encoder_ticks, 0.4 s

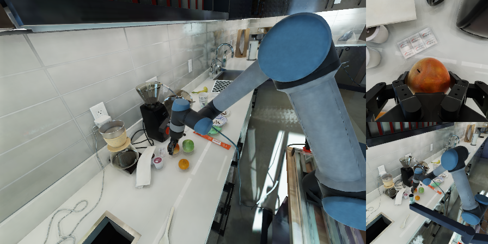R joints -190 -57 105 -152 -85 -19, 664 40 28, 25 4 -97, 17 -99 0, 65. Camera 288 525 591, 44 -72 -54, -88 -47 -8
-114,1395,3248,319,1080,1827,65

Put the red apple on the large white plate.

-115,1391,3246,325,1082,1827,25
